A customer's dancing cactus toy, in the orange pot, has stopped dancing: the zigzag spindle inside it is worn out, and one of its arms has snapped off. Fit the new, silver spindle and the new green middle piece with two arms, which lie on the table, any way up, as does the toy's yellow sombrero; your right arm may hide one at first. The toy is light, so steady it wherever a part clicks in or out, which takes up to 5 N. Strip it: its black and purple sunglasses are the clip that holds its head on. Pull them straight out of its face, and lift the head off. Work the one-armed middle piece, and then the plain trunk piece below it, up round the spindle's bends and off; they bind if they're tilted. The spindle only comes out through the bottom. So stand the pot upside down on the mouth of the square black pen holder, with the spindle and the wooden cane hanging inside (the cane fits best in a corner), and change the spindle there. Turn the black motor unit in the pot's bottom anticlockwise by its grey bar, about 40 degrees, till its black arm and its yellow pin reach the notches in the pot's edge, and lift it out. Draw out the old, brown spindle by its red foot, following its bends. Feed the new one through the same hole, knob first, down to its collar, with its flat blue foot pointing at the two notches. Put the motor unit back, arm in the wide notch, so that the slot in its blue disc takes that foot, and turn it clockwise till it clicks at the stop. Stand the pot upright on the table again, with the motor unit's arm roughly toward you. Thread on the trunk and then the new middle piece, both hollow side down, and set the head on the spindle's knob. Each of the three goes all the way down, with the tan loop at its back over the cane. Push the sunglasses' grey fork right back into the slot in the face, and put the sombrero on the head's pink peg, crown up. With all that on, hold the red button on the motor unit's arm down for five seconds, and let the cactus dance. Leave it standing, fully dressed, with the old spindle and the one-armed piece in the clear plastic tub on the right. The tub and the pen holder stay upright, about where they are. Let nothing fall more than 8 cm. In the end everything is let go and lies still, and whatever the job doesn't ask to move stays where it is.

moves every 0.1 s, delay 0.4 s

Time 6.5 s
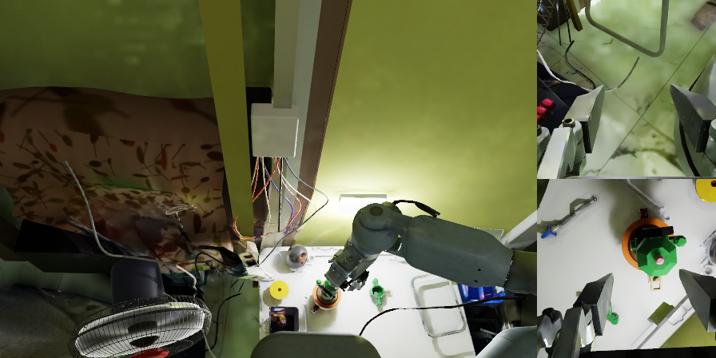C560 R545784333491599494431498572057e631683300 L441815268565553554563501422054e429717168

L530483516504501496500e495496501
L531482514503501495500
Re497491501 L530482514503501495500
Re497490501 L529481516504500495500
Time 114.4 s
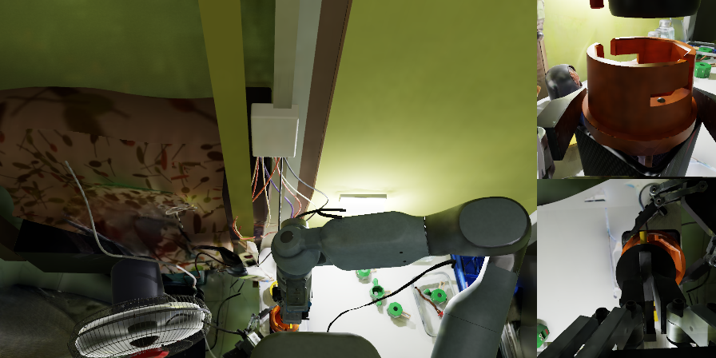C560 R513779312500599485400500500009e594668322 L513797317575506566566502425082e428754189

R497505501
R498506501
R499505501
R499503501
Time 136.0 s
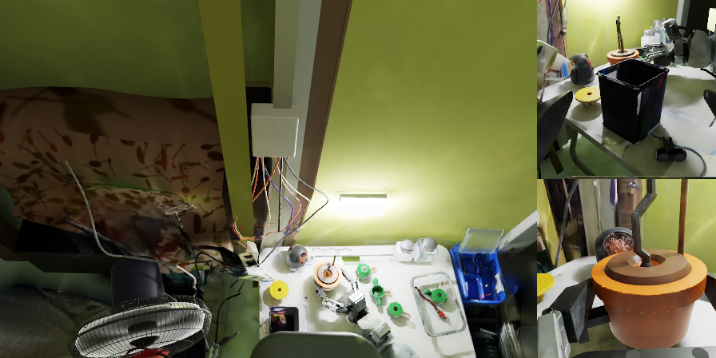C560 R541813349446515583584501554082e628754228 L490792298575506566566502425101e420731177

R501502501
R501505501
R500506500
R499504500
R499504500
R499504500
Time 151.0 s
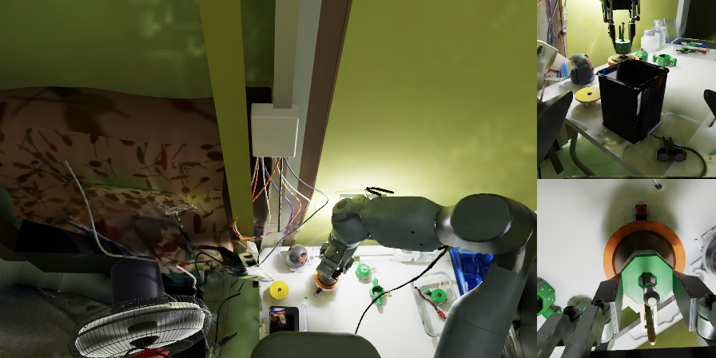C560 R544807347495600495417499556039e596664320 L490792298575506566566502425101e420731177

R500506500
R500505500
R500502500
hold
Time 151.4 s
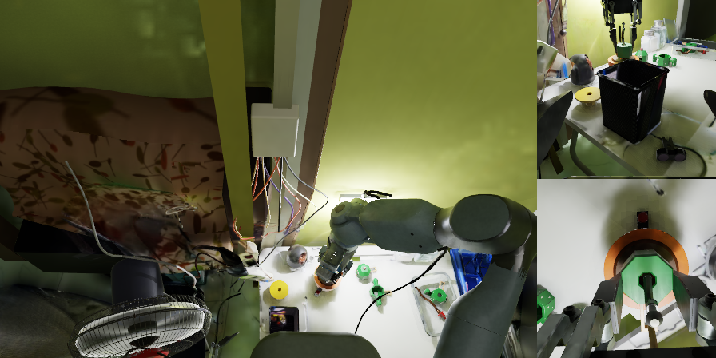C560 R543809345495600494417499556039e596665320 L490792298575506566566502425101e420731177

hold
hold
R500500500500501500517
R500500500500501500517
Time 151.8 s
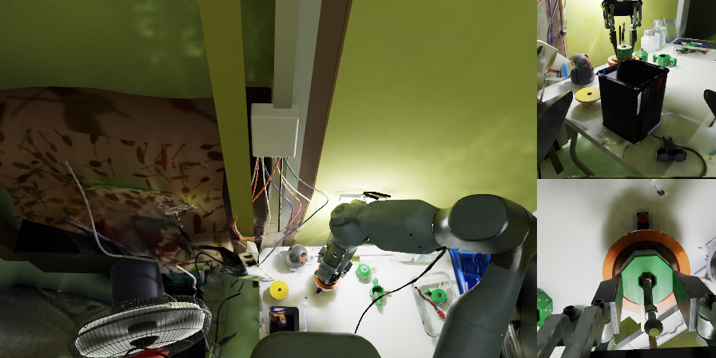C560 R543810345495600494417499556039e596666321 L490792298575506566566502425101e420731177

R500500500500500500515
R500500500500500500505
hold
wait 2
R502478502
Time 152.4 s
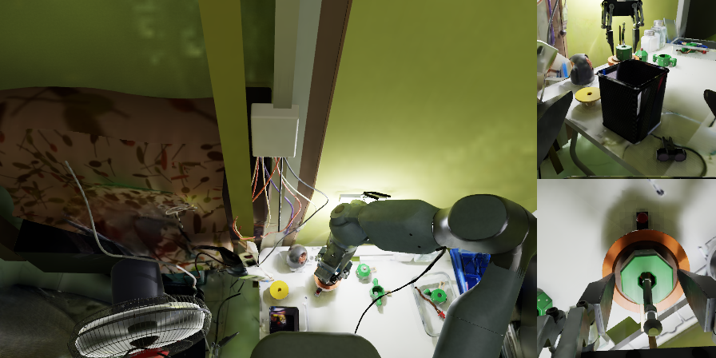C560 R543810345495600495418499557054e596665320 L490792298575506566566502425101e420731177

R503455504
R506446506
R510449502501501500500
R522471495501502500500
R530491492501503500500
R528502488500503499500
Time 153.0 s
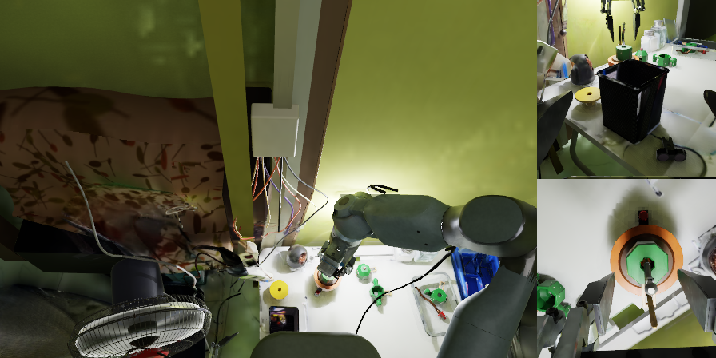C560 R545796347495600494418499557054e600659315 L490792298575506566566502425101e420731177

R523510491500503499500
R524518491501503499500
R528524489500504499500
R516515491
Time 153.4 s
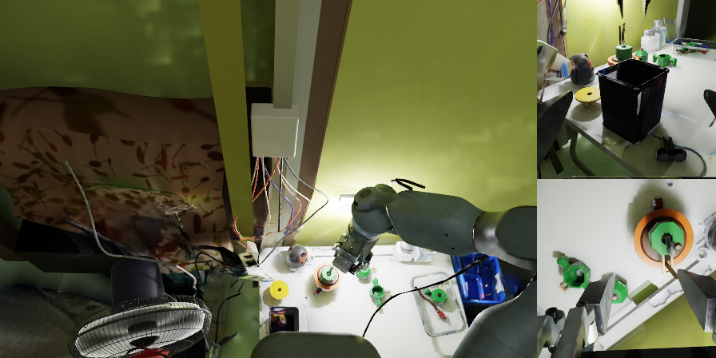C560 R555790344496600496420499560054e607653308 L490792298575506566566502425101e420731177

R516514493500502500500
R521519493501502500500
R526523489500503499500
R516515492
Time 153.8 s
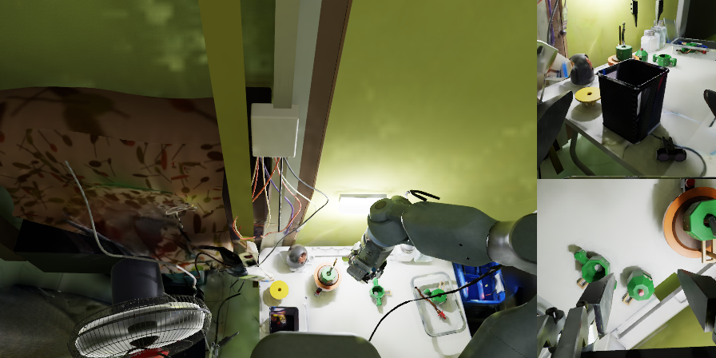C560 R564797341497600496423500564054e613655305 L490792298575506566566502425101e420731177

R513511494500502500500
R513511495
R513512494500502499500
R510509496
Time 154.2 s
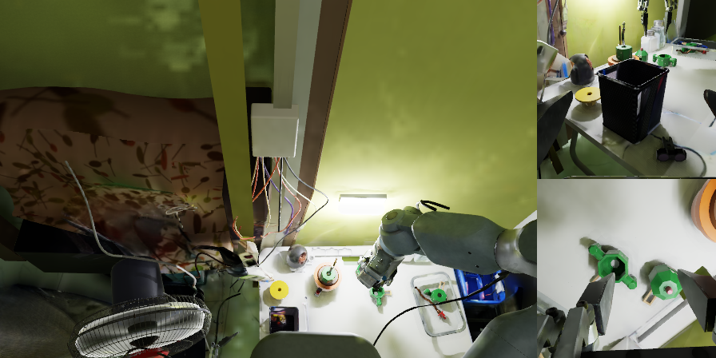C560 R572804339497600498424499565054e616659304 L490792298575506566566502425101e420731177

R508507497
R507506497500501500500
R505505498
R505505499
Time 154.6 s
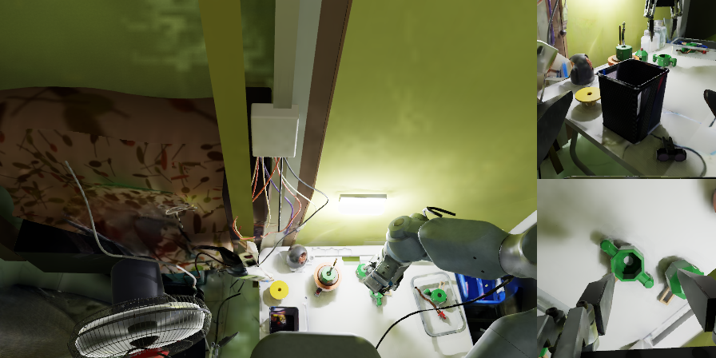C560 R576808338498600499426499567054e618661304 L490792298575506566566502425101e420731177

R506505499500501500500
R506505499
R505503499
R502502499
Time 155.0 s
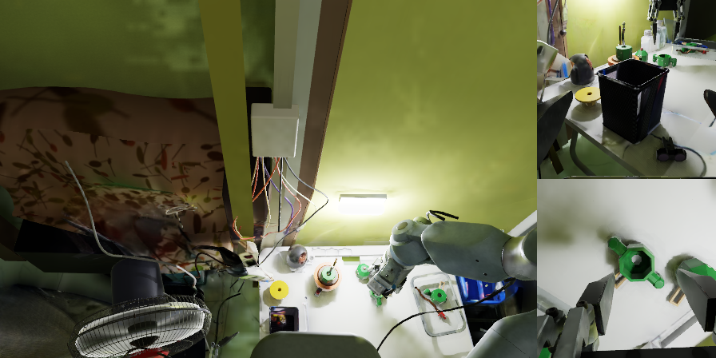C560 R579810337497600498426499567054e620662303 L490792298575506566566502425101e420731177

hold
hold
hold
hold
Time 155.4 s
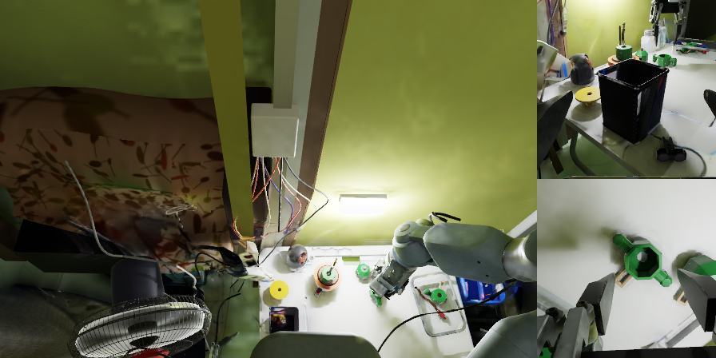C560 R580811337498600498427499568054e620663303 L490792298575506566566502425101e420731177

R500515500
R499530500500501500500
R500522498
R499514500
R499515503
R499514500
R500508500
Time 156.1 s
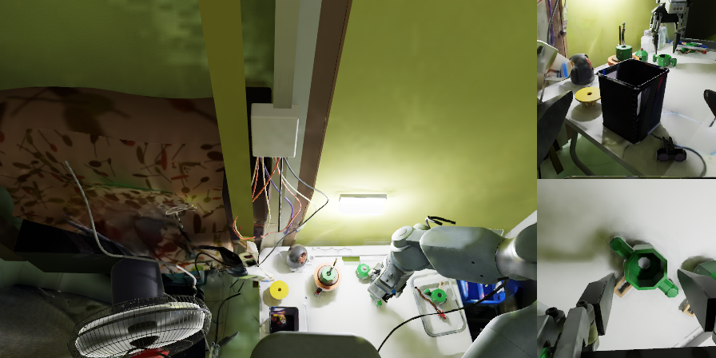C560 R580819336497600498427500569054e619667307 L490792298575506566566502425101e420731177

R499502502
hold
R499500502501500500460
R500500501501500500460
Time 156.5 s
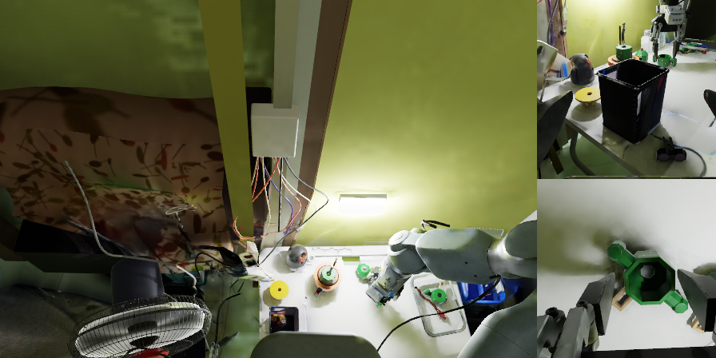C560 R580823336497600498427499569054e618671309 L490792298575506566566502425101e420731177

R499500500500500500460
R499500499500500500462
R500500500500500500462
R500500500500500500462
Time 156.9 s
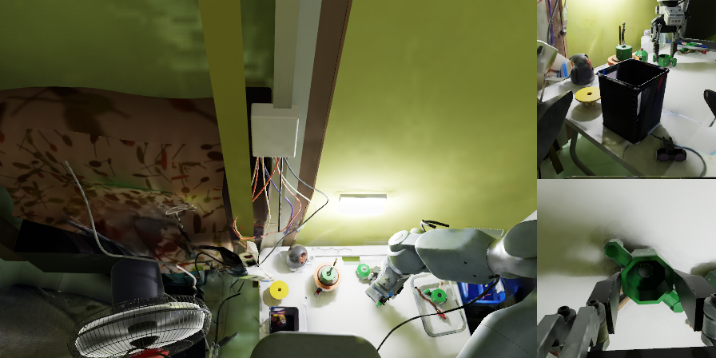C560 R580824336497600499427499569039e618671309 L490792298575506566566502425101e420731177

R495480498500498500490
R489461497499496499490
R490471499
R495490500
R500500498
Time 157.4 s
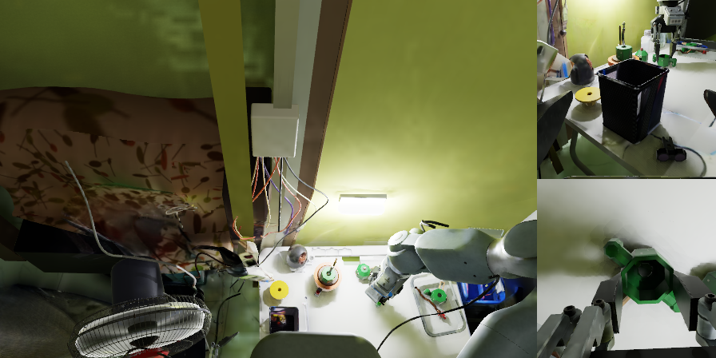C560 R580821336498600498427500568039e618669308 L490792298575506566566502425101e420731177

hold
hold
R485485495499494500490 L503483502
R469470491498489500490 L505467504
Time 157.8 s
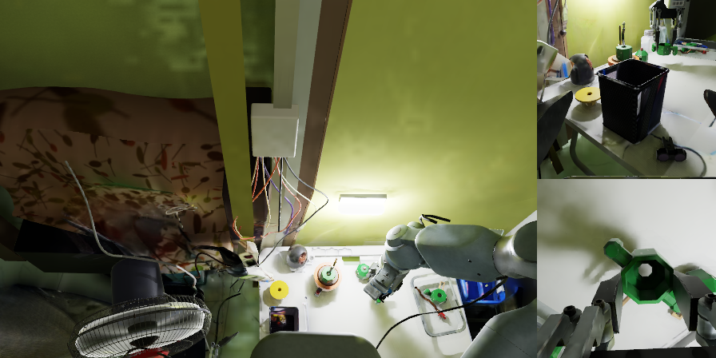C560 R577814336498600498425500566039e617663306 L490792298575506566566502425101e420730177

R458462492498486500490 L512462508500501498500
R460463491498486499490 L517467511
R465468492498488500490 L521476513500501497500e508510500
R470473494499490500490 L523483514500501497500e510518503
R475476495499491500490 L522488514500501497500
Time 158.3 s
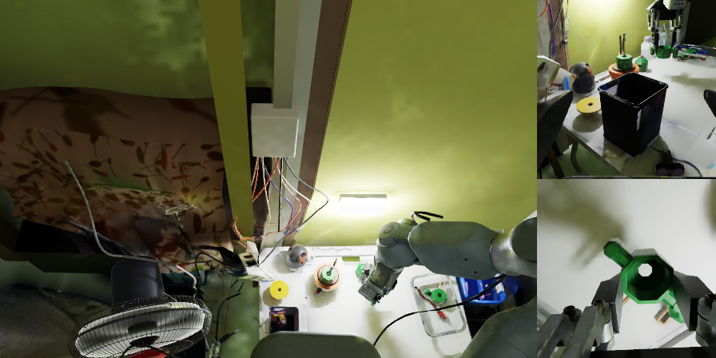C560 R568804333500600495418502557039e613658307 L493783300575506566566501425101e420729176

R474475494499490500490 L522487515500501497500
R474475494499491499490 L523488515500501497500
R473475494499491499490 L523487515500501496500
R473475495499490500490 L523488514499501496500
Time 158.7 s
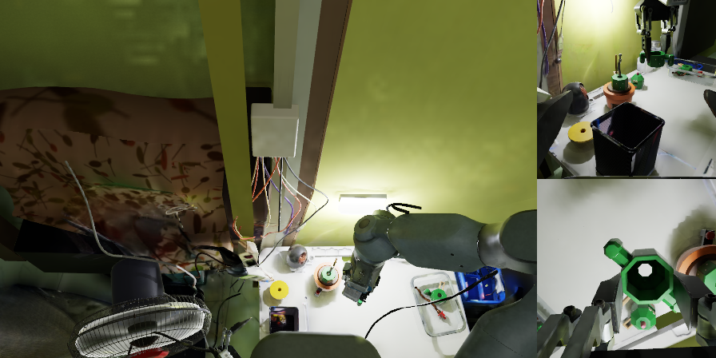C560 R555793329501600492410504543039e606651307 L501776305576504565565498424101e422733177

R474475495499490500490 L523488514500501497500
R476477496499492500490 L521488513500501497500
R484485499499495500490 L513492509
R487488500500496500490 L511493508
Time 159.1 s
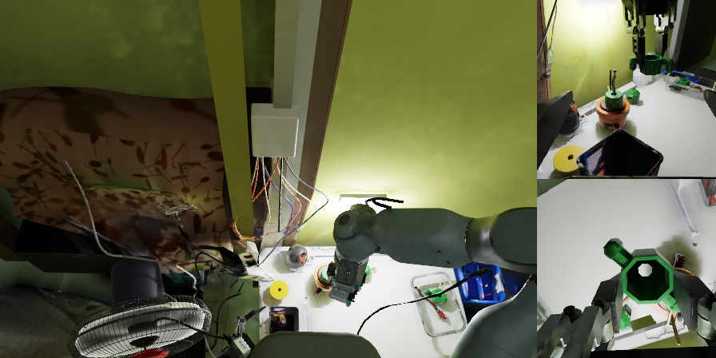C560 R545783326503599490405506531039e599645307 L510773311577502564564494423101e425741181

R488488499500496500490 L511495507500501499500
R487488499500495500490 L511493507
R490491499500496500490 L509495506500501498500
R491492500e500503502 L507496504
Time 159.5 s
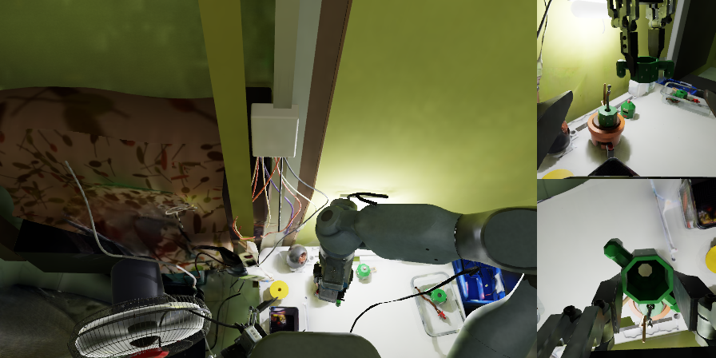C560 R538776324504599489403507523039e595642306 L515770315577500563563492423101e427747184

R493493500500498500490e502504503 L505498503
R493495500 L505499503
R494496499499498500490 L505499503
R495496499 L504498503500500499500e495504506
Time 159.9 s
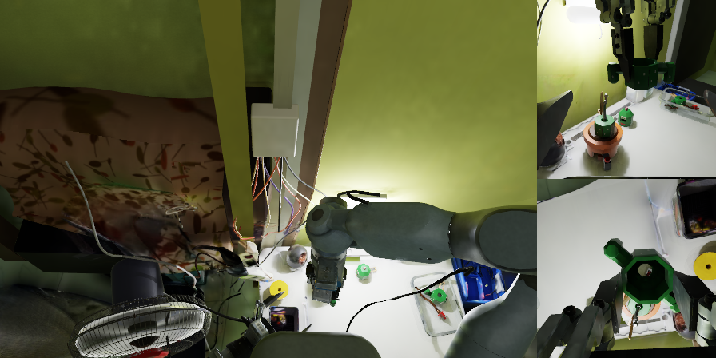C560 R534772323506599489402508517039e592640306 L519767317578498562562491422101e428751186

R494495500500498500490 L504498503e494504507
R496496500e504505503 L504499502
R497498501e505506503 L502501501
hold
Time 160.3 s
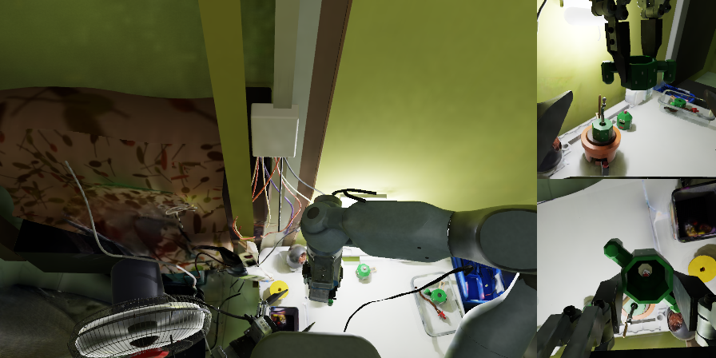C560 R532770323506599488401508515039e592641306 L521767318578498562562490422101e429753187

hold
hold
hold
hold
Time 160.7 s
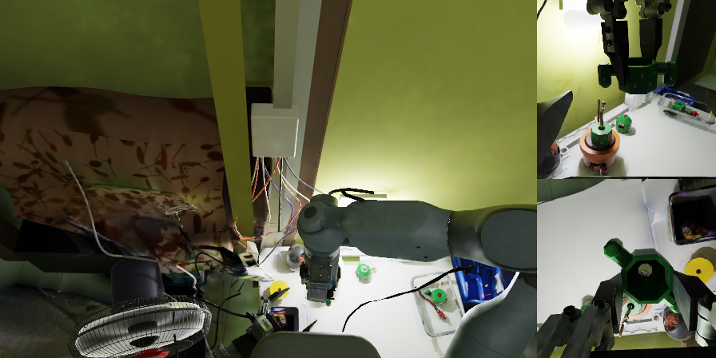C560 R531769322506599488401508513039e593642307 L522766319578498562562490422101e428754189

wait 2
L508500505
L514500510
L514498510
L511499508
L510500507e498509512
L508500506e495508512
L508500504
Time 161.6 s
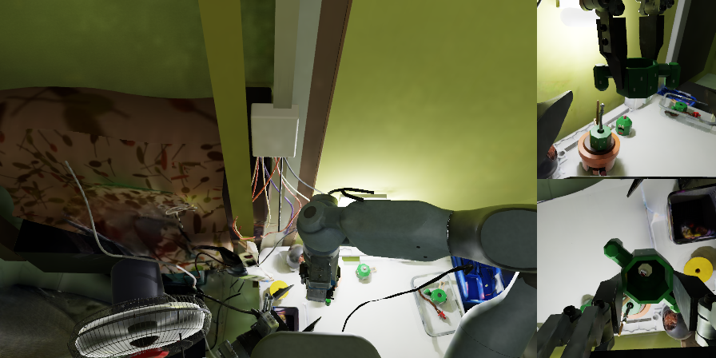C560 R531769323506599488401508513039e593642307 L526766322578498562562490422101e430757192

L505500503
L505500503
L505500504
L505499504e495504508
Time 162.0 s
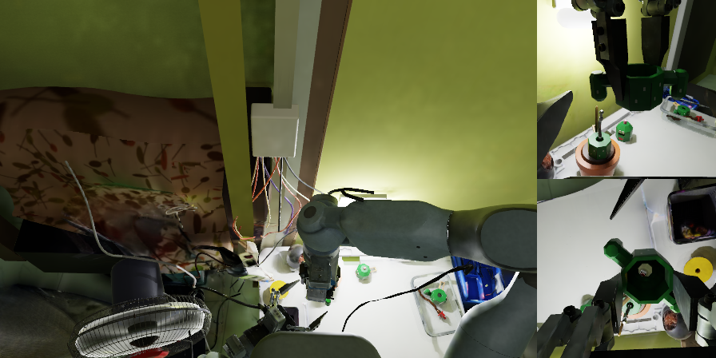C560 R531769323506599488401508513039e593642307 L529766324578498562562490422101e430760195

L503500503e493503508
L503500501
L502500500499500499460
L501500500499500499460
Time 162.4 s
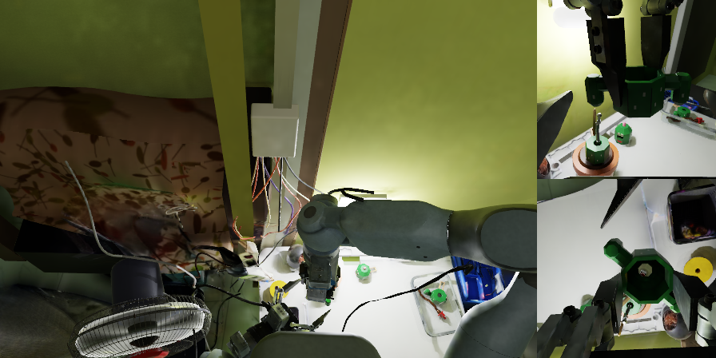C560 R531769323506599488401508513039e593642307 L531766326578498563562490422101e431762197

L500500500500500500460
L500500500500500500460
L500500500500500500460
L500500500500500500460
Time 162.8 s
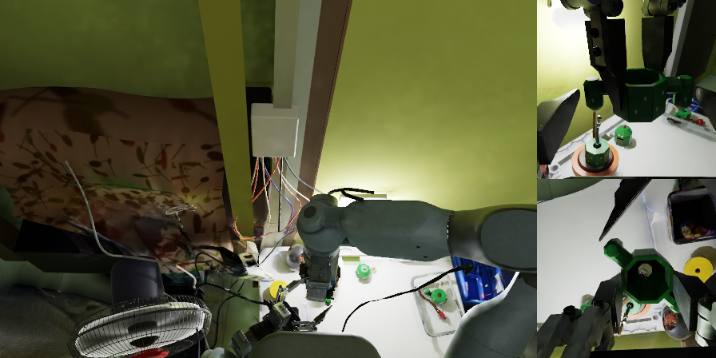C560 R531769323506599488401508513039e593642307 L532766326578498562562490422086e429763199

hold
hold
hold
hold
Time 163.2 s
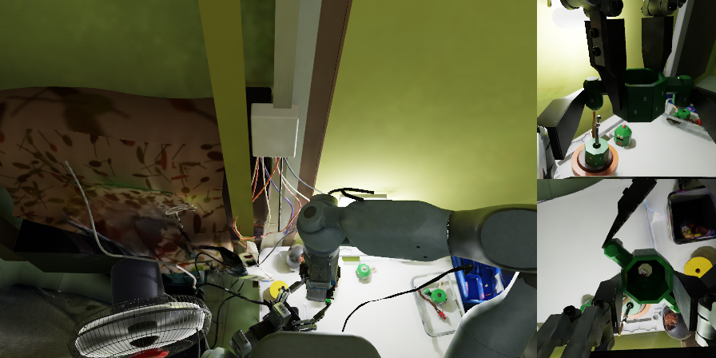C560 R531769323506599488401508513039e593642307 L532766326578498562562490422080e430763199

R500500500500500500518
R500500500500500500518
R500500500500500500516
R500500500500500500505
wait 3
R499485502
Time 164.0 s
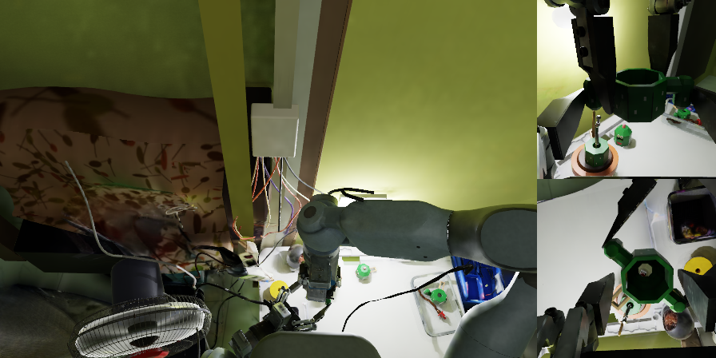C560 R531769323506599488401508513055e593642307 L532767326578498562562490422080e430763199

R498470505
R497469508
R496471502508500499500
R496471497513499497500
R496475493512498497500 Le494499503
R498485495506498498500 L500500500518500513490e486499508
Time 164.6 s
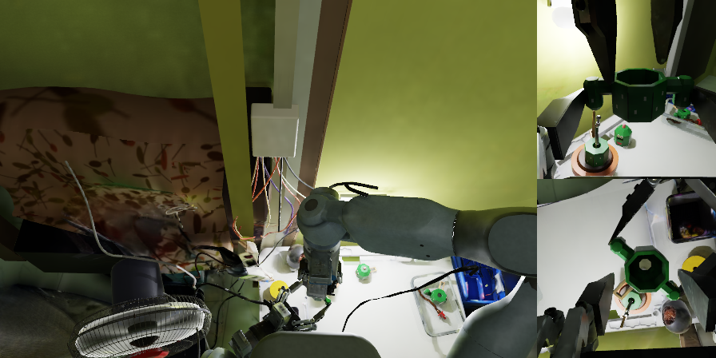C560 R530761324506599488401508514055e593638303 L532767326578498562562490422080e429763199

R499490496 L500499500536500527490
R500495498 L501498499541500530490
R500498500 L502496498541501529490
L502497498541501530490
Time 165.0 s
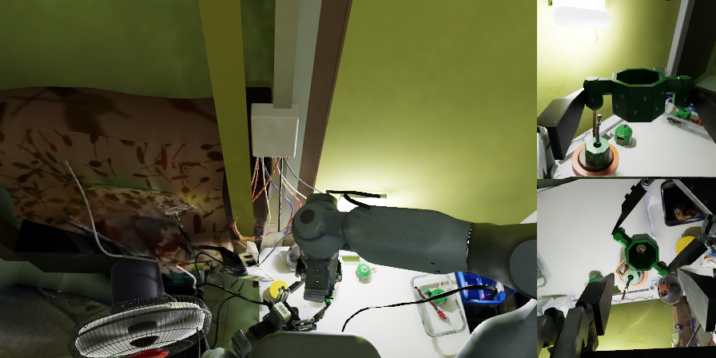C560 R529752323509600502401508514055e593631296 L532767327578498562562497422080e428763200

L501497499542501530490
L501496499541501529490
L501497499541501530490
L501498498541501530490
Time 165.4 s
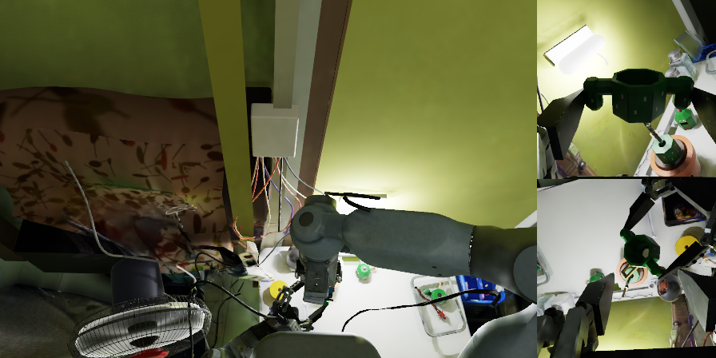C560 R529750323509600503401509514055e593630294 L532767326579499561547566441080e422762203

L501497498542501530490
L502497498541501529490
L502497498541501529490
R501506500 L502498498541501530490
